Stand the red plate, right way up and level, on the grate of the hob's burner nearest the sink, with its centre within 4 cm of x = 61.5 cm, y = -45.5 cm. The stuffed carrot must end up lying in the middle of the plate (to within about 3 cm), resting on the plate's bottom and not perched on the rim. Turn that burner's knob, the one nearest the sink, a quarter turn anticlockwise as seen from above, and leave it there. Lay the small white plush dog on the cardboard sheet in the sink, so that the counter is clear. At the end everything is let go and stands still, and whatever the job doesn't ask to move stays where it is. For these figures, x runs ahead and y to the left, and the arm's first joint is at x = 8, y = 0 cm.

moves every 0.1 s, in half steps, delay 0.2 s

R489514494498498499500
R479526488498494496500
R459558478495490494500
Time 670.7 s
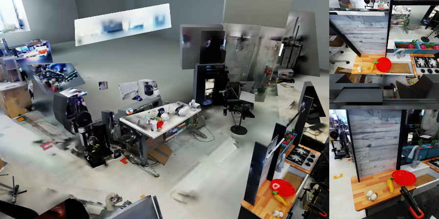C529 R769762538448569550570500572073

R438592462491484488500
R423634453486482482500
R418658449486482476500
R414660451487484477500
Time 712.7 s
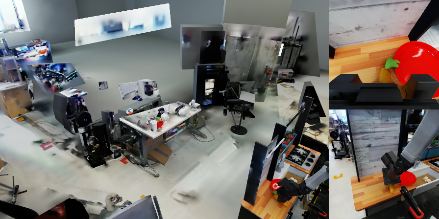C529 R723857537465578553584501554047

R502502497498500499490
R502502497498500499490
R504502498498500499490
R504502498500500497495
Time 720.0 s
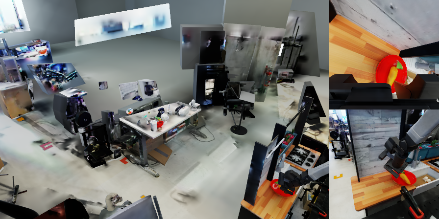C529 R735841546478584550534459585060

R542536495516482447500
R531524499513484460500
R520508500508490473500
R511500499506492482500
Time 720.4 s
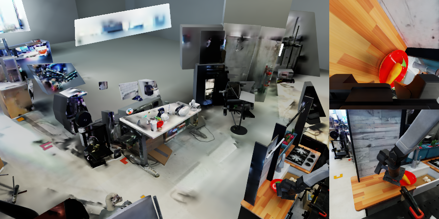C529 R740849543496584555510446583060

R508498499504494488500
R508502496503496490500
R508504493502496491500
R508504493502496491500
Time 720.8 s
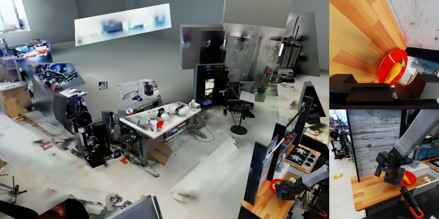C529 R741849544499582557505443582060

R508504493501498493500
R506504495501498493500
R505504496
hold
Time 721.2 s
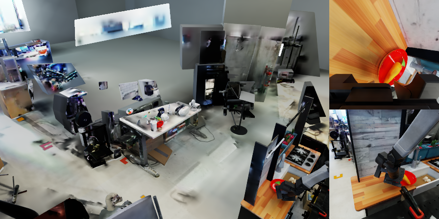C529 R741849543501582557502443582060

hold
hold
hold
R497504498499500502495
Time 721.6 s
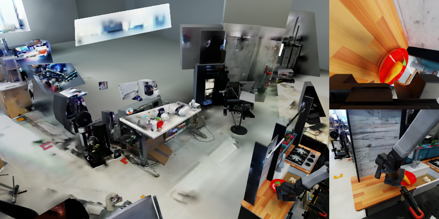C529 R742850543502582558500442582060

R495508494499500502495
R496510492499500502490
R497514490499500502490
R497518490499502502490
R498518493500502503494
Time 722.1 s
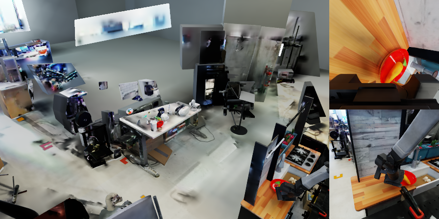C529 R742850543502582557500443582045

R498518496500502503492
R497518498
R494516501501504506500
R493518502502504507500
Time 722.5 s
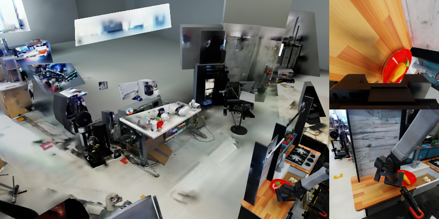C529 R742853541503582557498443582033

R490518503501504508500
R488514503503504510500
R485516503501504511500
R484516505503504512500
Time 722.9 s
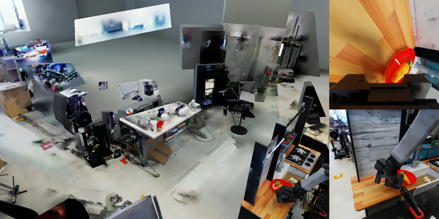C529 R744856541505582556496444583034

R484516505503504512500
R484518505503504512500
R484520505503504512500
R500500500500500500500
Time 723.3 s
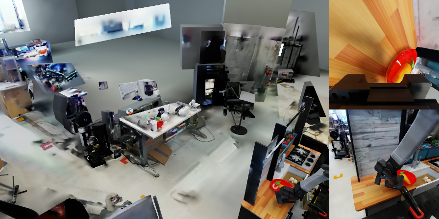C529 R744857541505582557496443582034

hold
hold
hold
R497502508
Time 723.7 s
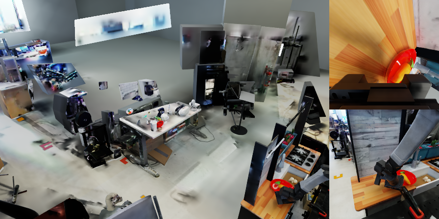C529 R744857541506581558496442582034

R496502515499502504500
R493502522499502507500
R492504527498502509500
R492504534497504510500
R488504539497504513500
R486506535497504513500
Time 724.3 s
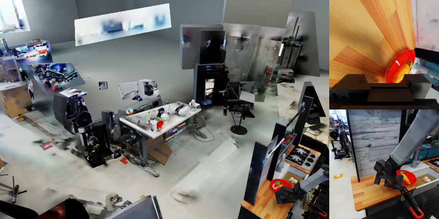C529 R743856542505581558496442581034

R485508526497502513500
R485510516497500510500
R486510512497500510500
R488510509497500510500
